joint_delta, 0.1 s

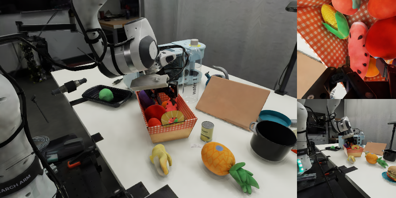R joints 16 13 -9 -142 -35 172 6, 532 89 81, 32 -8 -94, -56 79 -25, 55. Camera 104 -456 497, 46 74 -50, 84 -55 -4

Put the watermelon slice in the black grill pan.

R513555483536487519523501
